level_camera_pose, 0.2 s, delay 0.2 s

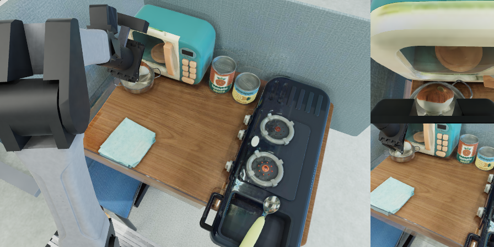R -146 579 498, 24 78 58, 92 0 -38, 13. Camera 607, 0 86 52, 100 0 0
R464645374524578558592500462013

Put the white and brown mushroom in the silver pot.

R464647372524580555592499462006
